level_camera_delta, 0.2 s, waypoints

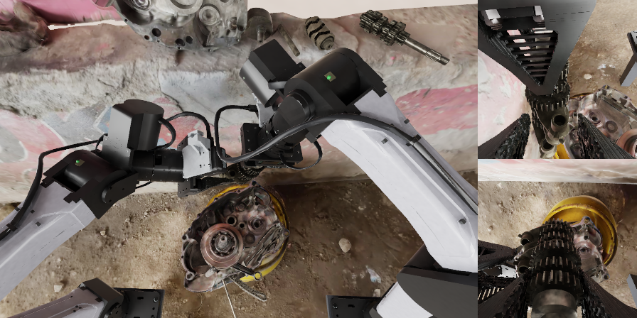R 22 448 215, -32 94 5, 94 32 10, 43. L -33 456 202, 84 51 16, 8 17 -98, 45. Camera 705, -2 90 44, 100 2 0

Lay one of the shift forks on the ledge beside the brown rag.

R500500500500500500457 L501505498499500500499
